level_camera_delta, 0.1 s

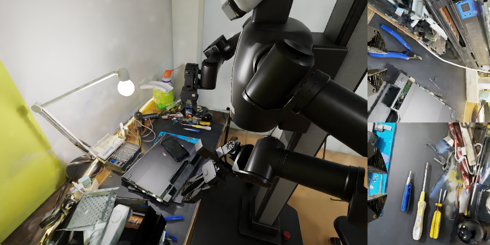R 27 598 847, 0 100 0, 99 0 -12, 30. L 3 617 375, -71 69 -15, -8 14 99, 22. Camera 717, 0 61 79, 100 0 0

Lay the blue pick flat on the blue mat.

R506492505500497499501 L500500500500500500501
